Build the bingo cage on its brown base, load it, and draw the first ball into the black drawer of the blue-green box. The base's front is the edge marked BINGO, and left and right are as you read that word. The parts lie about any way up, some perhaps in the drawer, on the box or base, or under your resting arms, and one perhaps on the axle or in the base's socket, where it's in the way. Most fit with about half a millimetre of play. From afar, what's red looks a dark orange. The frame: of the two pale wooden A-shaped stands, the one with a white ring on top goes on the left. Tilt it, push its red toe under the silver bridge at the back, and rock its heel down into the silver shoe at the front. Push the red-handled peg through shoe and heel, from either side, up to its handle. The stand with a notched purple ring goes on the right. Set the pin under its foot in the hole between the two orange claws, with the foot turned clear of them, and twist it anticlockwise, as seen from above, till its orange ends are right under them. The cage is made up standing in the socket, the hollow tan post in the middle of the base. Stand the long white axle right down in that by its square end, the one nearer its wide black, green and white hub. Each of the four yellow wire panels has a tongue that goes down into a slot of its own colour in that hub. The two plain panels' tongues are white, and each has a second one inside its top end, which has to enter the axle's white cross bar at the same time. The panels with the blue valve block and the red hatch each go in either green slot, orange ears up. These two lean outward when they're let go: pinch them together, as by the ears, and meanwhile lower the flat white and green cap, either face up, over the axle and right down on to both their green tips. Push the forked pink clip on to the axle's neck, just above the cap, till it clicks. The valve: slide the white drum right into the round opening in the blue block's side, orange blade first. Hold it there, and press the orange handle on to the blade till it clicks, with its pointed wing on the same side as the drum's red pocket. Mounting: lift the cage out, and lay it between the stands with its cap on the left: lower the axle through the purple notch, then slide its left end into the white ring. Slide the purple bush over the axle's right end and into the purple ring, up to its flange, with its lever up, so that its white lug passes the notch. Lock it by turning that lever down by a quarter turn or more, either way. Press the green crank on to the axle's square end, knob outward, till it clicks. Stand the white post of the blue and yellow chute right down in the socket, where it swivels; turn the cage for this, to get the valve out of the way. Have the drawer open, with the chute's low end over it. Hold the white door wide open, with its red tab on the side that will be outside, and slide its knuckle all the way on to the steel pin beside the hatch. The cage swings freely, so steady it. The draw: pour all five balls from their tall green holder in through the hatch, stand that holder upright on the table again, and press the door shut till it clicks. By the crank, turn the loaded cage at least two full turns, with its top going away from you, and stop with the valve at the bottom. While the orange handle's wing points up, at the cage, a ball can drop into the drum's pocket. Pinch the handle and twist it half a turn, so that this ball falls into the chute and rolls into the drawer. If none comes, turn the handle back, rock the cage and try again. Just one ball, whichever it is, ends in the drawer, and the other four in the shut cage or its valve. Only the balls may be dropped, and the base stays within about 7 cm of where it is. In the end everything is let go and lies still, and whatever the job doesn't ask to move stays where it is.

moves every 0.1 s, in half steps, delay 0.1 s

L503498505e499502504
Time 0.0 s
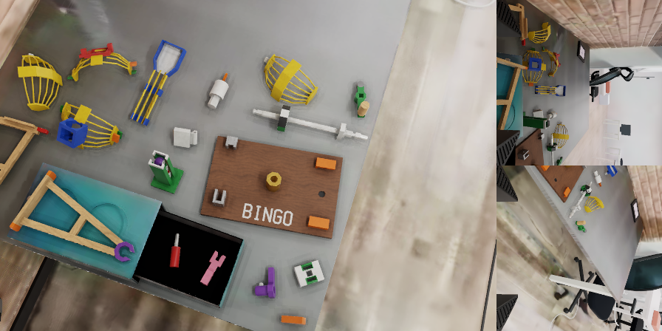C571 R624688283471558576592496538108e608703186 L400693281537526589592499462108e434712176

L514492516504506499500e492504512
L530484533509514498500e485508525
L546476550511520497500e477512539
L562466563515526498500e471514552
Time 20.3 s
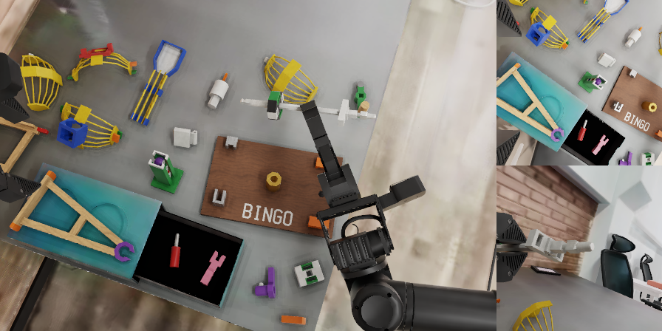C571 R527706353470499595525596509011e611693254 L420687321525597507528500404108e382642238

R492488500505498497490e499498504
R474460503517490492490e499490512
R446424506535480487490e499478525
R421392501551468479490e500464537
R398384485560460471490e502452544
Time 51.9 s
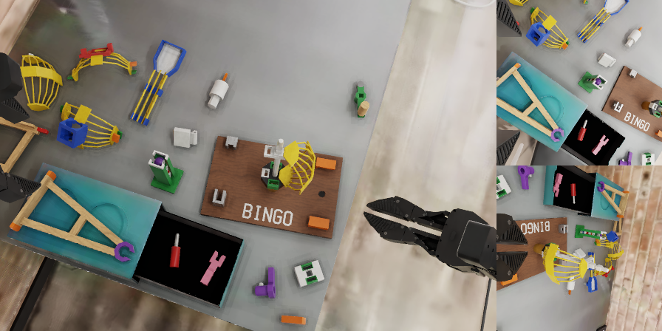C571 R550705304428555543540482590009e645641209 L420687321524597507528500404108e382642238

R523516492479516509500e499488489
R519514493483514508500e499490489
R518512495486510505500e498492491
R514508495489508501500e500494494
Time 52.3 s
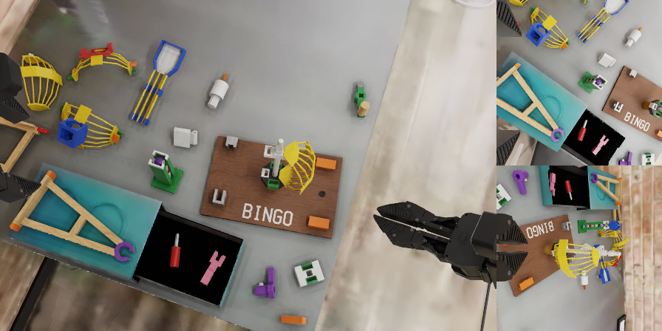C571 R554708303430556543550496586009e645639206 L420687321524597507528500404108e382642238

R509506498494504500500e499496496
R503504497e501498498
hold
hold
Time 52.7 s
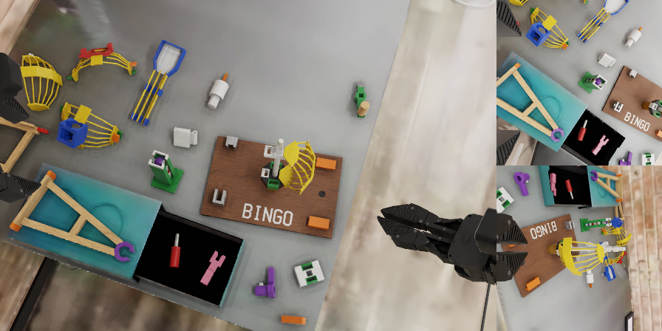C571 R556709302430558543553500585009e645638206 L420687321524597507528500404108e383642239

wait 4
L496504507501500502500e501500502
L489516526506502508500e504498509
L476532549512506518500e507498519
L462548570515510527500e513496528
L455558589520516532500e517494536
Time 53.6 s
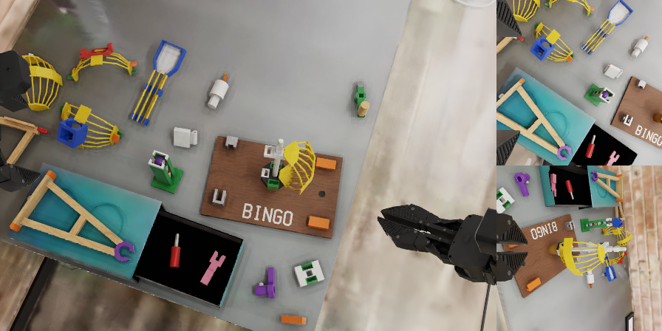C571 R556709302430558543553500585009e645638206 L417691329515598514525510404108e384641242

L447564602524522540500e522494541
L445564609525530546500e525494546
L449566610524536550500e529492552
L452566607523544552500e534492551
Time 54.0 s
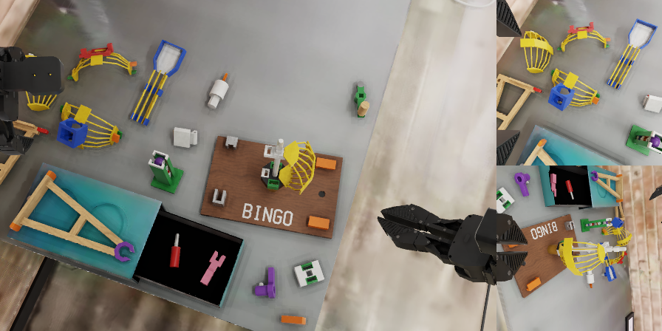C571 R556709302430558543553500585009e645638206 L407703352490594533499533406108e388640250

L459564597519552551500e536490549
L469560585513556551500e539490548
L473560569507560550500e541490548
L478562550500562546500e542490545
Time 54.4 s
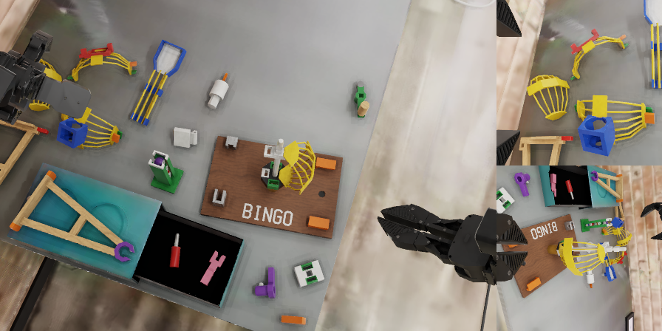C571 R556709302430558543553500585009e645638206 L401715373475580554449537422108e396638261

L474560526492560543500e541490540
L471556509485556539500e540490536
L465550492480550536500e537492531
L457540482479542532500e534492526
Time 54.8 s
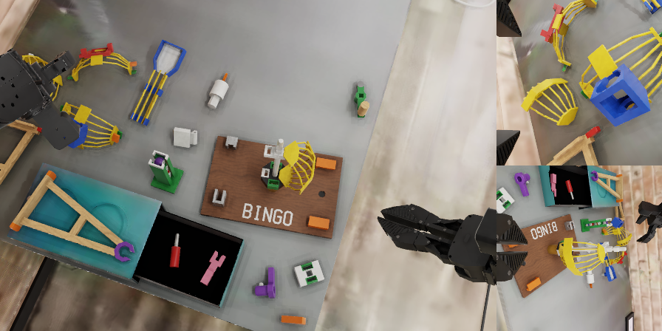C571 R556709302430558543553500585009e645638206 L397727378478577560413512453108e404636269

L457530476479532525500e530492521
L457518474480524521500e524494517
L464510480485516517500e518494511
L477504487491508510500e509496507
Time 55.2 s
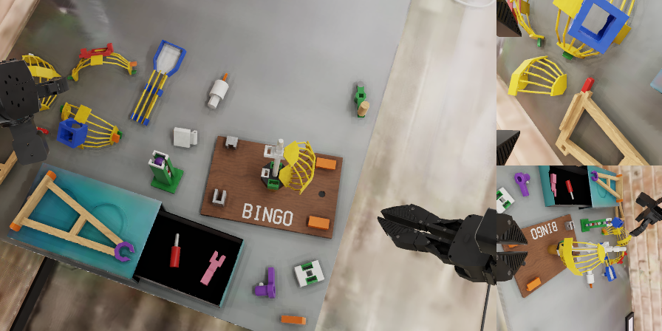C571 R556709302430558543553500585009e645638206 L390733374478581554404491474108e410635273

L489500495e502498501
hold
hold
hold
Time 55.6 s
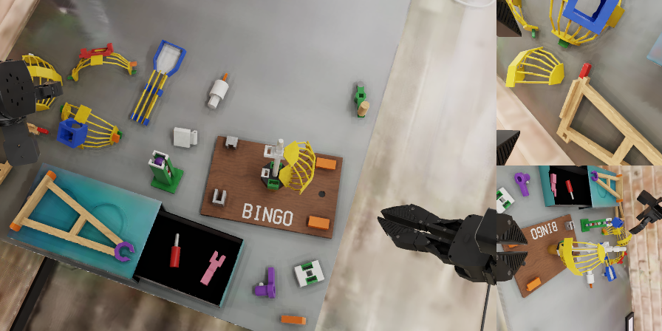C571 R556709302430558543553500585009e645638206 L388733373476582552404487477108e411634274

hold
L500504500500500500460
L499508502500500500460
L499510504500500500460
L498508506500500500460
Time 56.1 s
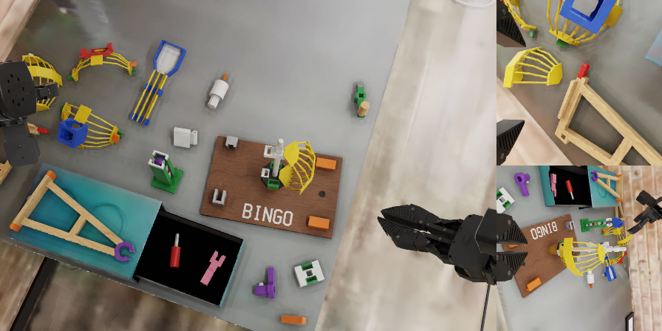C571 R556709302430558543553500585009e645638206 L388734373477582552404487477081e412635274

L498506506500500500460
L498508506500500500460
L499510504501500498460
L499510504501500498474
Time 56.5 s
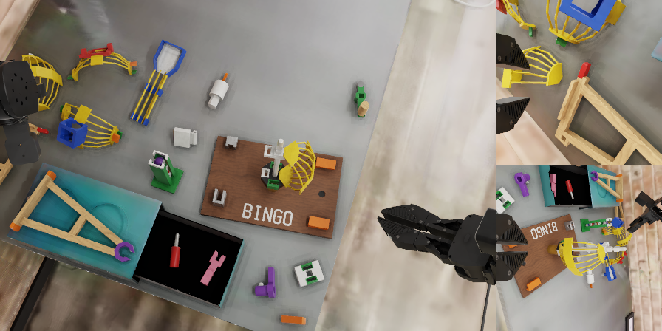C571 R556709302430558543553500585009e645638206 L387735374477582552403487477030e413637275

L499508504500500500486
L499508504498500499495
L499508504
L496506505
